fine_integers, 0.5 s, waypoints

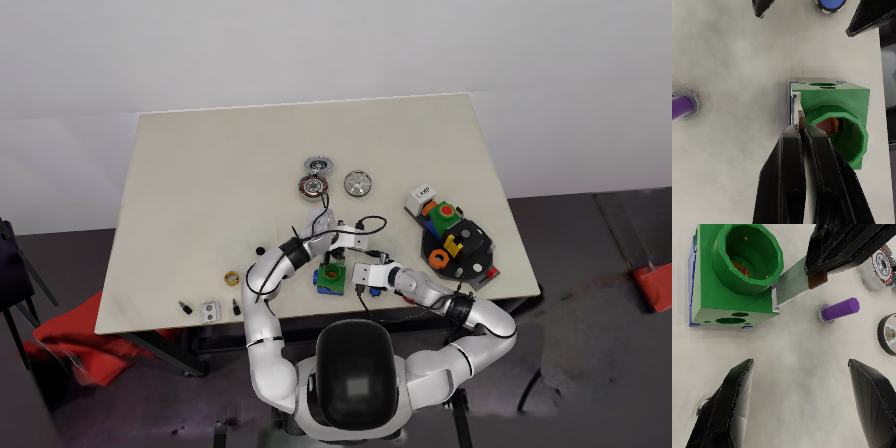R 307 -62 115, 56 57 -60, 81 -22 55, 60. L 329 2 129, -4 -25 -97, -98 18 -1, 2. Camera -100 35 1049, 49 -3 -87, -5 -100 0
30722,-6236,11480,-19936,-19558,-14013,5962,32926,160,12912,18853,-22577,2453,241

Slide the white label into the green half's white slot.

30736,-6235,11497,-19937,-19557,-14025,6038,32896,146,11991,18922,-22440,2365,0
